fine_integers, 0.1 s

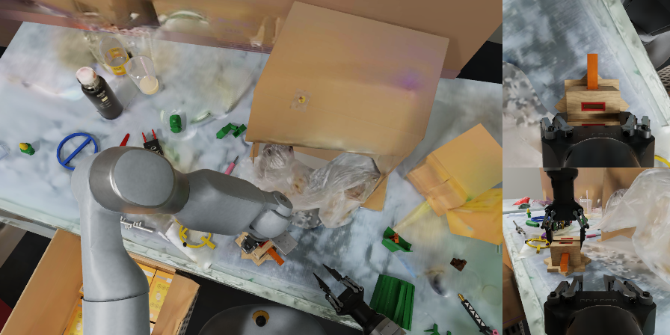R 244 -153 78, 75 58 -31, 61 -79 -1, 32. L 341 6 53, 0 3 -100, -66 75 2, 76. Camera 151 36 1158, 34 -1 -94, -4 -100 0
24424,-15257,7786,-21545,-7257,-15533,3246,34085,567,5337,-10980,29343,384,7609

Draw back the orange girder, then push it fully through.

24019,-12275,6780,-21143,-7253,-15731,3232,34199,-57,5365,-10858,29364,217,3445
